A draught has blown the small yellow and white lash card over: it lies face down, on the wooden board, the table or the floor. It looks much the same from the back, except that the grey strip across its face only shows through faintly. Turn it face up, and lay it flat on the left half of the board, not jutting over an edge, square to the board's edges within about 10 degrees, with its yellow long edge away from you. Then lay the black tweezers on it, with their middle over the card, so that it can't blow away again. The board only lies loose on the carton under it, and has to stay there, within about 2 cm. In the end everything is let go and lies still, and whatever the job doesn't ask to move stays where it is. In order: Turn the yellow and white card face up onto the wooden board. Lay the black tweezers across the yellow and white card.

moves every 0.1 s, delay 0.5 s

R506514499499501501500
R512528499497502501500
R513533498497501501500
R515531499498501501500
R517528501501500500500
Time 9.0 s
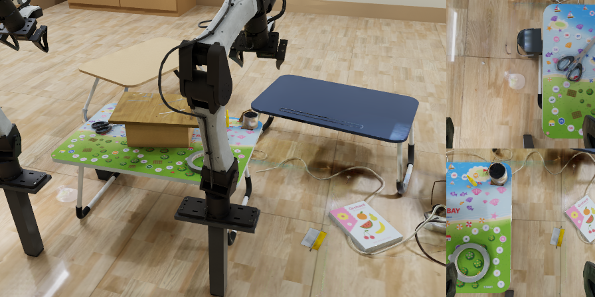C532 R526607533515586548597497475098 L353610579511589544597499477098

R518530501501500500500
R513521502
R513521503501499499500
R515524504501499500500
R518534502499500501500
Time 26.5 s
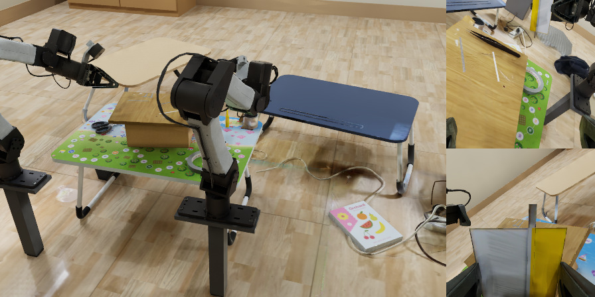C532 R489627550429508570565545561060 L421631557595531491506456410094

R468483498509492501500 L515497492501509492500
R470484497510493502500 L514496492502509491500
R468485497510492502500 L514495492502509491500
R463488497510491502500 L515498491502510491500
R469487497510492502500 L513497491502508492500
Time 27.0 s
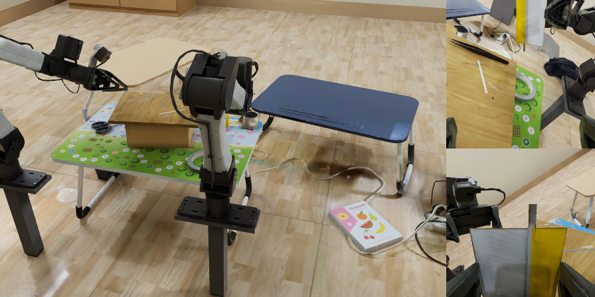C532 R472626551417502556551546573060 L427633555596523483495456410094

R477484497511495502500 L510496492502507493500
R481483498511496502500 L508495493502506494500
R483483497511496502500 L508496494501506495500
R485483498510497502500 L507497494501506495500
R489482498510498502500 L506497494501505496500
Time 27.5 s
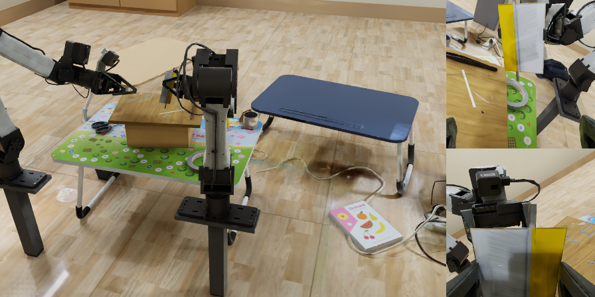C532 R458628550410500543538546580060 L432634553595516475484458411094

R490480499510498502500 L504496495501505496500
R491480499510498502500 L504497495501504497500
R491481499509498502500 L504498495500504497500
R490481499509498502500 L504499495500504497500
R492481499509499502500 L504499495500504498500
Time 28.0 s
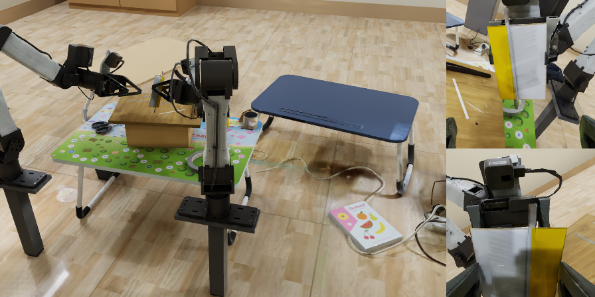C532 R451631550407497537532545584060 L435634552595512471478460411094

R495480499509500502500 L502499495500503498500
R498479500509501501500 L502499495500503499500
R499479500508501501500 L501499496500503499500
R499480500508501501500 L501500496
R499480499507501501500 L501499497
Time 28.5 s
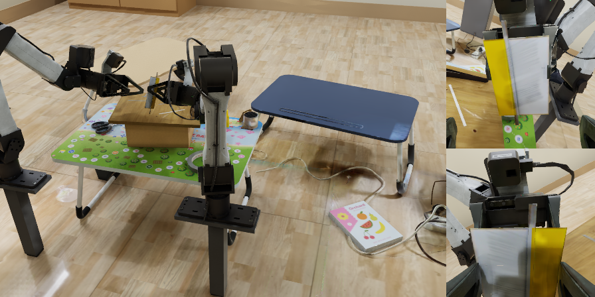C532 R448631549406496533528544585060 L436634552595510470476461411094

R499482499507501501500 L501499498
R500485498506501501500 L501498499
R500490499504501501500
R500496500
hold
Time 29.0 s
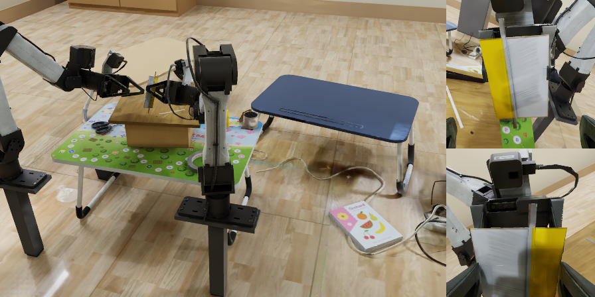C532 R448630550406495533528543586060 L436634551594510468474461412094

hold
hold
hold
L507498498
L514497495500501501500
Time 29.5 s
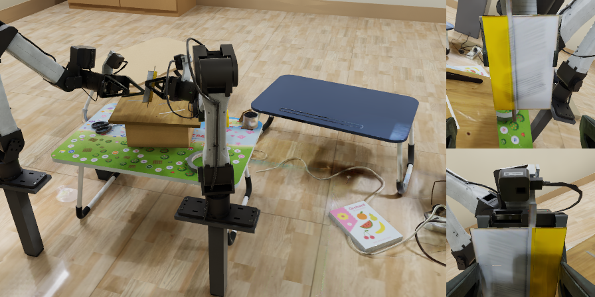C532 R447626550406492534529538588060 L436634551594509467473461412094

L519496494
L519496497500499502500
L514499500499497502500
L512502502499497502500
L510504503498496502500
L511502503499497502500
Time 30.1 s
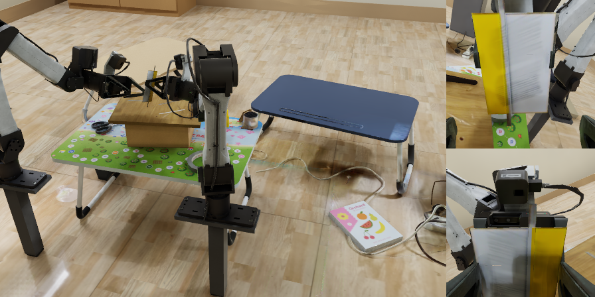C532 R447626550406492534529538588060 L441632548592509463469462413094

L511500503500497501500
L511498502501497500500
L508500503501497500500
L507500504501497500500
L506499505501496500500
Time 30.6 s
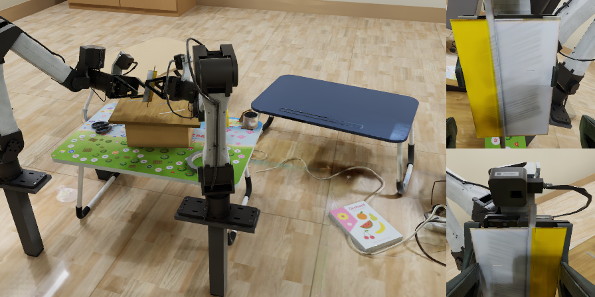C532 R447626550406492534529538588060 L444633546592511463470459414094

L505498505501497499500
L504498504501497499500
L503498505501497499500
L502498505501497500500
L502499504
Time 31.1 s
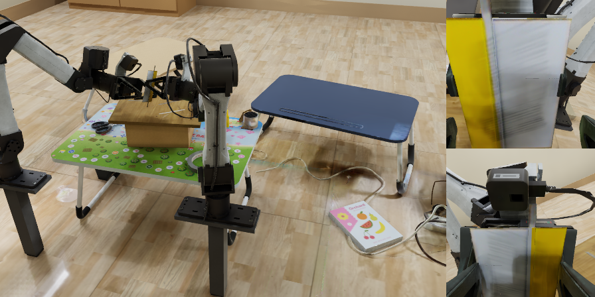C532 R447626550406492534529538588060 L447634545592511463470459414094

L502499504
L502499504
L501499503
hold
hold
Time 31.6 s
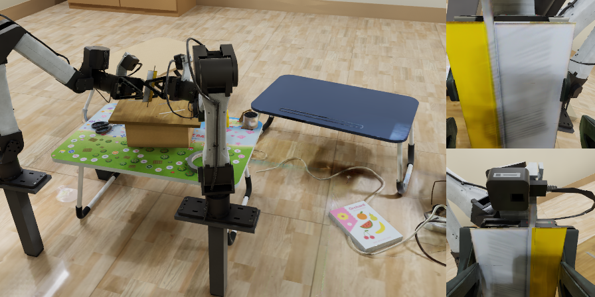C532 R447626550406492534529538588060 L448633545593511464471459413094

hold
L499500500500500500460
L499500500500500500460
L499500499500500500478
L500500500500500500492
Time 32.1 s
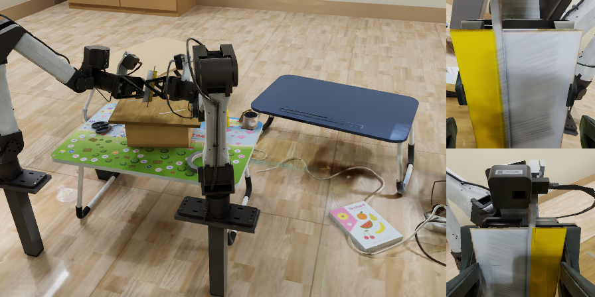C532 R447626550406492534529538588060 L448633546593511466472460413094

L500501500500500500493
L500500500500500500493
hold
hold
hold
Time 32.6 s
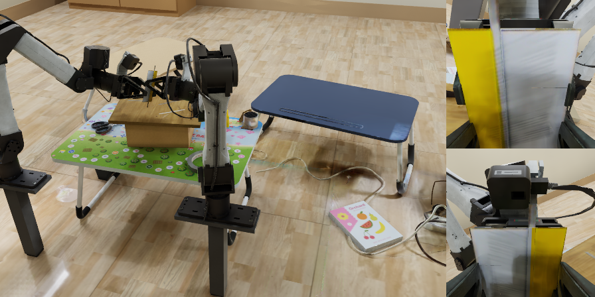C532 R447626550406492534529538588060 L448633546593511465472460413060

hold
R500500499500499500518
R500500499500499500518
R500500499500499500511
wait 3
R512502498498502500500
R523503495496503499500
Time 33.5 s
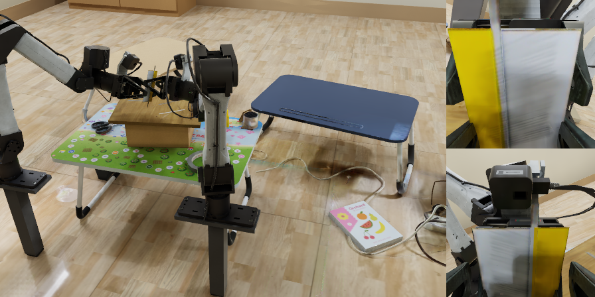C532 R447626549406492533528538588077 L448633546593511466472460413060

R527504495492507499500 L497504503503501506490
R525501495488511498500 L494506505506501511490
R520501497484513497500 L491508508509501518490
R521506501480515495500 L486510509511501521490
R524514507477518493491 L481514511512501525490
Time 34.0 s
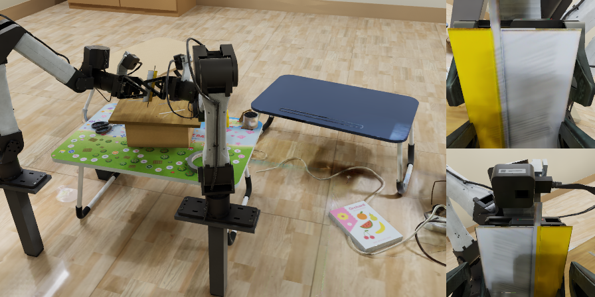C532 R451627549407493535530540587077 L448633546593511465473460413060

R525518511475519491491 L477520510511501527490
R524517513476518489490 L475524508511501529490
R524516513477518488494 L475528508510502531490
R523517512477517486492 L475531509509501532490
R522517511478516485495 L474531509509501532490
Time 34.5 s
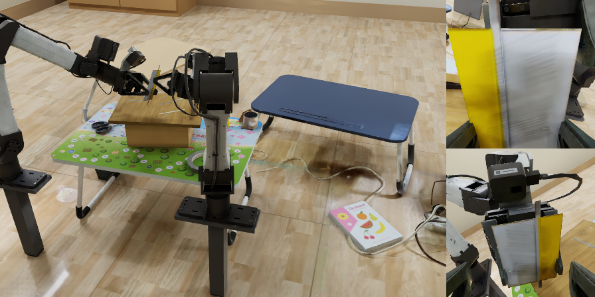C532 R457625547412501547541550576073 L448633550589530466477465409060

R522515511479515483492 L473529507509501532490
R520516511479514482494 L474526508509502531490
R519519511478512481492 L475524508509502531490
R517521509478511480495 L475523506509503531490
R515520507479509479492 L474523506509502531490
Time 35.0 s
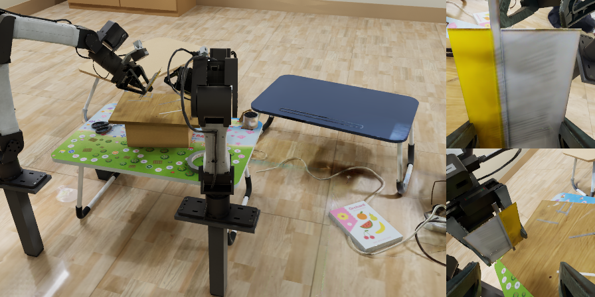C532 R465627553426528561563560549058 L443637556573563475487476404060

R514518506480509478495 L474522507509502531490
R514517506480508478492 L474522507509502531490
R514517506480507477495 L475521508510501531490
R514518504480505477492 L475521507510501531490
R514518503480504476494 L475521507510501531490
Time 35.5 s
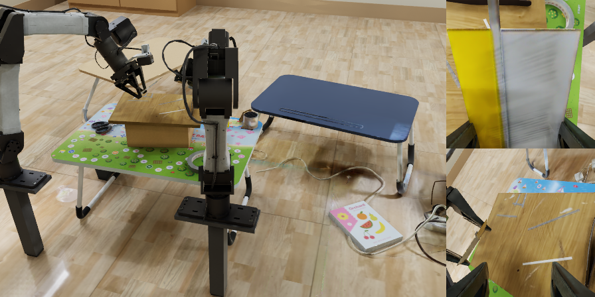C532 R470631559442554561579555527047 L438641561551585484492486401060

R513518500480503476500 L476521507509501529490
R513518498481502476500 L477520506508500527490
R512514494485501482500 L480515503505499521490
R512512491487500484500 L483513501503499514490
R511510491488500485500 L485512500501498509490
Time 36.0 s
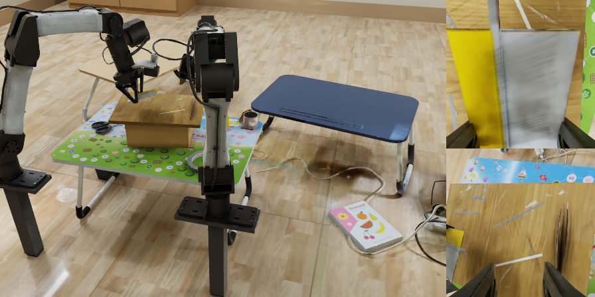C532 R473635566463578550592538509035 L434647565521598497492498400060

R508508494488499485500 L487513499499498507490
R506507494490498487500 L489514498498498506490
R507508492489498487500 L491511498498499505490
R508508491489498487500 L491510498498499504490
R507507492489498487500 L491510497498499504490
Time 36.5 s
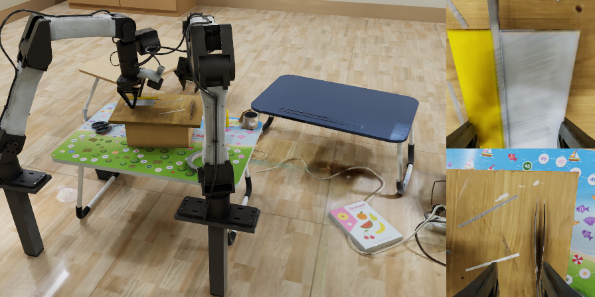C532 R475640568481591536598520502034 L431651568502600506490506401060

R506505491491498490500 L491509497498499504490
R506503490493498493500 L491507497498499504490
R507500490495498495500 L491506497498499504490
R506498492497498496500 L492505496498499504490
R505498494498498496500 L494503497498499503490
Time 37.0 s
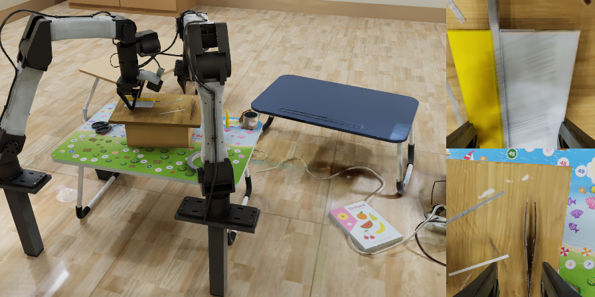C532 R475644569493596526600507502034 L430653568501600506490506401060

R504498494498498497500 L495502497
R503497495498499497500 L497502498
R502498496 L498502499
R501499498
hold
